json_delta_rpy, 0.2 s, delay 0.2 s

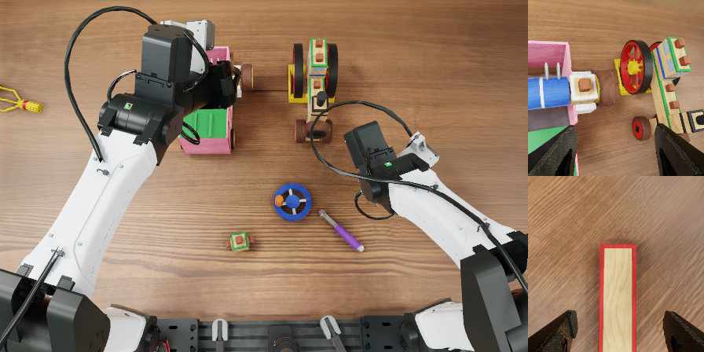R 287 -232 65, 31 -39 -87, -78 -63 1, 56. L 418 91 251, 65 -39 -66, -17 -91 37, 50. Camera 20 23 905, 32 0 -95, -2 -100 -1

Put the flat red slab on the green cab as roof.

{"right": {"position": {"x": 1.5, "y": -1.1, "z": -4.4}, "rotation": {"roll": -0.1, "pitch": -0.1, "yaw": 0.1}, "grip": 0.60}, "left": {"grip": 0.55}}
